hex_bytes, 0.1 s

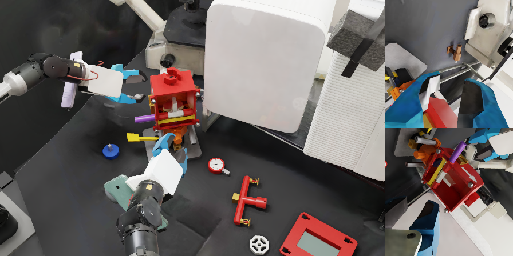R -41 870 650, 11 42 90, -64 -66 39, 32. L -147 958 917, 63 65 43, 12 -63 77, 35. Camera 1119, 0 78 63, 100 0 0

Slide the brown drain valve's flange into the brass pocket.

8077EA7E084181788BC1082E82B8BA7F77F283BBBF
